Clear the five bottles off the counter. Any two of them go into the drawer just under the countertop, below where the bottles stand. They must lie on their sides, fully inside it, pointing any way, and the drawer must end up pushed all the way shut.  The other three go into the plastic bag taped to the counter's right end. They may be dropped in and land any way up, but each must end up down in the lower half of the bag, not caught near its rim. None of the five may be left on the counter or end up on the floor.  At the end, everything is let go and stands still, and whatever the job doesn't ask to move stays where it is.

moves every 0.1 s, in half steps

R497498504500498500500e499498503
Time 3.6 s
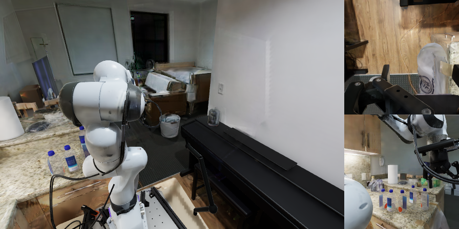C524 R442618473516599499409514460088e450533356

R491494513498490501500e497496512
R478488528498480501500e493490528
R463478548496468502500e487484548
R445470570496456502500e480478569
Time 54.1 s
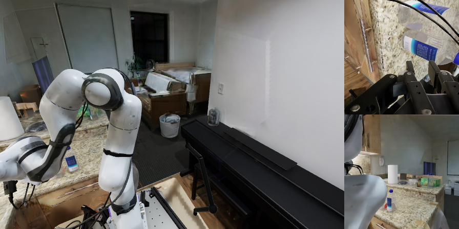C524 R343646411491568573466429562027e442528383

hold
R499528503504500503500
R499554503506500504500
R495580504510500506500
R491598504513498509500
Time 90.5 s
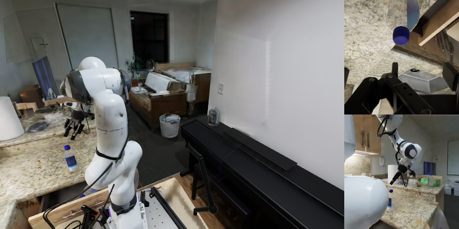C524 R344625449468579447587502450066e432530395

R491518551489504501500
R493518550491504500500
R492518548491504500500
R494520547490504498500
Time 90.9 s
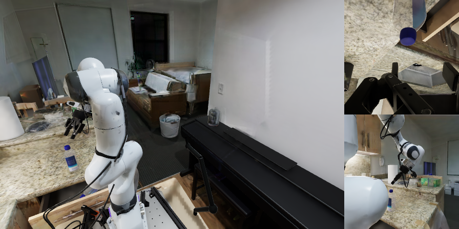C524 R342625452465575445586503449066e429530397

R495520542494502496500
R500520538496502495500
R502520532497502495500
R503518530497502495500
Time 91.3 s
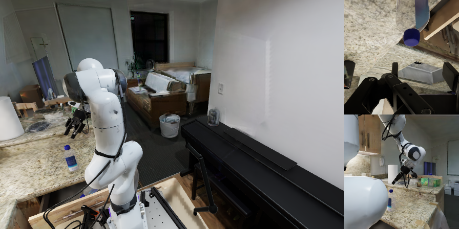C524 R341625454463574443586503449066e427531399

R505518529499502494500
R505518529499502494500
R505516524499502494500
R504514518
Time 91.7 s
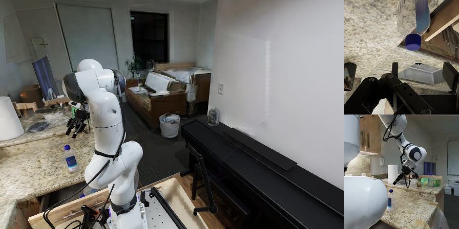C524 R341627456464574443585501448066e425532401

R502508510
hold
hold
R503496496
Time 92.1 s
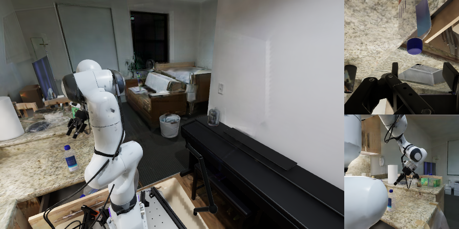C524 R341628458465574443585500448066e424532402

R503496496
R505498496
R504498494
R504498494
R502498495
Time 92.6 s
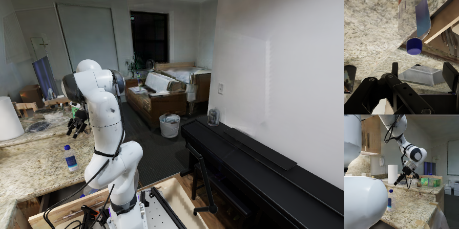C524 R341628458465574443585500448066e424532402

R502498495
R502498495
R502500495
R499502494
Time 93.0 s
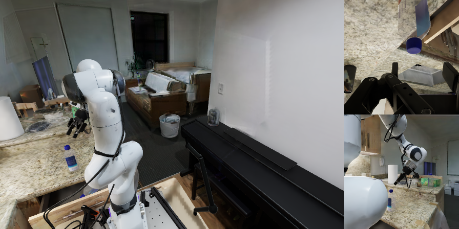C524 R342627458465574443585500448066e424532402

R500502496
R500502496
hold
hold
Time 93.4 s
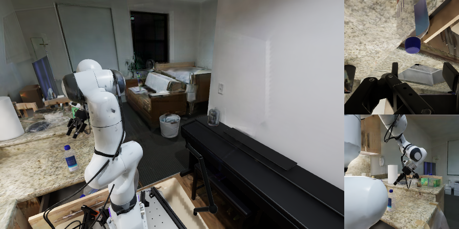C524 R342627457465574443585500448066e424532402

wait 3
R492522493
R485544483
R477562475
R473572471
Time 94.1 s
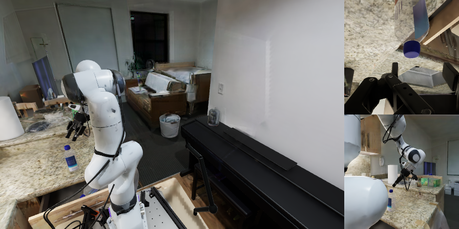C524 R341631455466575443585499448066e424532401

R469574472
R468576475
R473556486
R480542494499500507500
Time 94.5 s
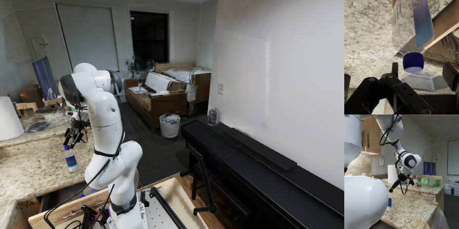C524 R338641449467575443585497448066e421533401

R480530500499500507500
R483520506501500506460
R484514508501500506460
R486512509501500506460
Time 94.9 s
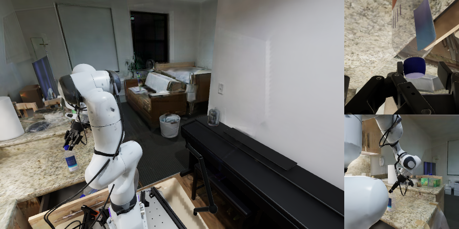C524 R338643448467575443585497448048e420533402

R486510509501500506460
R486510509501500506460
R486510509499500507467
R488510508501500506468
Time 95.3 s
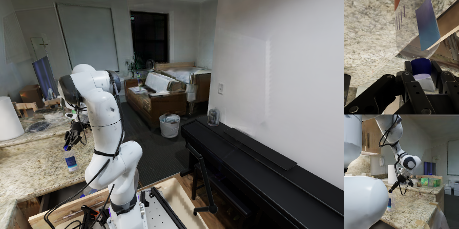C524 R337643448466575443585499448031e420533402

R493510508500500504468
R497510508501500502468
R499508507
R501508506
